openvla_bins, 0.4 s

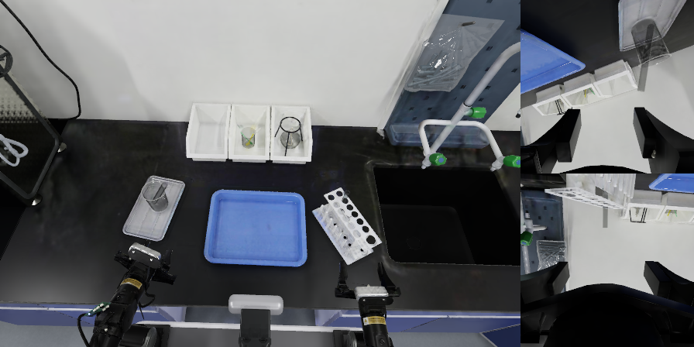R 276 256 863, 1 -77 63, -100 2 4, 86. L -286 210 877, 13 -46 88, -90 -42 -9, 52. Camera 1052, 2 -55 -83

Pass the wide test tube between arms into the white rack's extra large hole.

128 128 128 128 128 128 255 125 101 138 110 121 151 154
